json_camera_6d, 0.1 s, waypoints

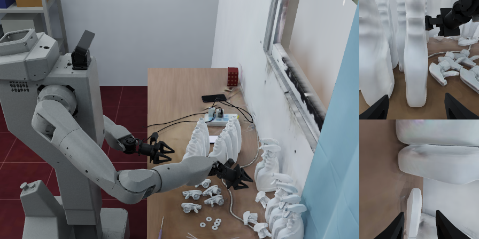R 311 288 1923, 84 40 36, 53 -72 -44, 36. L -43 173 2060, 97 21 -13, -22 55 -81, 63. Base. Camera 1404, 0 -83 -56
{"right": {"position": [0.311, 0.288, 1.923], "rotation": [-0.083, -0.567, 0.819, 0.533, -0.720, -0.444], "gripper": 0.036}, "left": {"position": [-0.043, 0.173, 2.060], "rotation": [0.102, -0.809, -0.578, -0.225, 0.548, -0.806], "gripper": 0.063}, "base": [0.000, 0.000, 0.000]}

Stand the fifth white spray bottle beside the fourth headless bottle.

{"right": {"position": [0.297, 0.252, 1.890], "rotation": [-0.072, -0.566, 0.821, 0.516, -0.726, -0.455], "gripper": 0.036}, "left": {"position": [-0.037, 0.167, 2.057], "rotation": [0.097, -0.808, -0.582, -0.222, 0.552, -0.804], "gripper": 0.064}, "base": [0.000, 0.000, 0.000]}
